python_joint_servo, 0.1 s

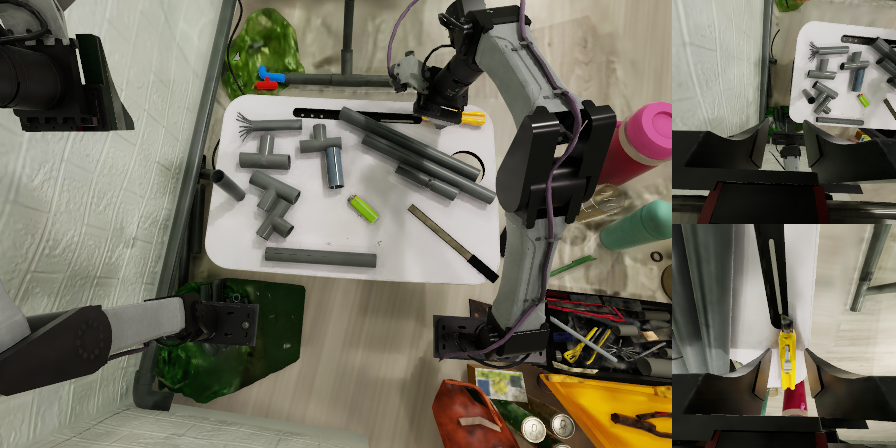R joints 11 139 120 -67 -15 -75, 469 -185 17, 2 26 -96, 100 -7 0, 52. L joints 12 85 110 -87 5 9, 273 330 303, 47 1 -88, 3 -100 1, 54. Camera 56 -2 712, 22 4 -98, 6 -100 -3
right.servo_j([0.184, 2.421, 2.089, -1.166, -0.257, -1.308])
right.gripper.move(0.052)
left.servo_j([0.209, 1.490, 1.926, -1.525, 0.088, 0.155])
left.gripper.move(0.054)

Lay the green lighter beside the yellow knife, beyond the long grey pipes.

right.servo_j([0.185, 2.413, 2.190, -1.275, -0.245, -1.304])
right.gripper.move(0.051)
left.gripper.move(0.055)
